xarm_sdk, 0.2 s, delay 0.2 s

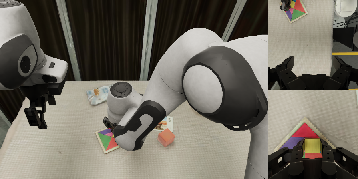R 450 52 31, 18 6 -98, -29 -95 -11, 32. L 329 252 304, -1 0 -100, -100 1 1, 85. Camera -49 12 784, 71 -3 -70, -1 -100 3
right.set_servo_cartesian([450.0, 51.8, 30.6, -173.4, -8.5, -18.2])
right.set_gripper_position(318)
left.set_servo_cartesian([328.7, 251.9, 303.9, 179.4, 0.2, -90.3])
left.set_gripper_position(850)

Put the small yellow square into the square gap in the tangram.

right.set_servo_cartesian([449.6, 51.6, 31.1, -173.4, -8.6, -18.2])
right.set_gripper_position(46)
